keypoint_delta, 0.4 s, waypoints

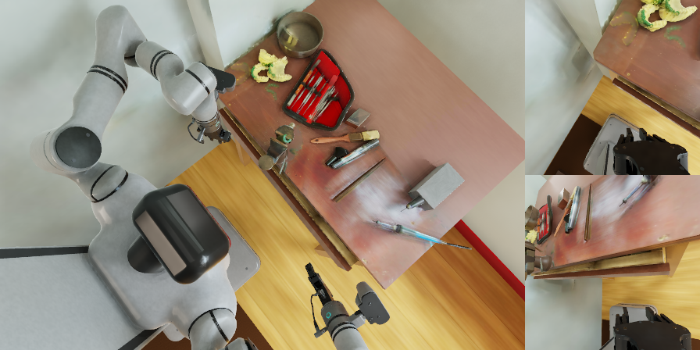R 139 866 -87, -16 85 51, 55 51 -66, 40. L -130 811 282, -3 100 4, 94 4 -33, 20. Camera 842, 0 98 21, 100 0 0

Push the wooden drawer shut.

done
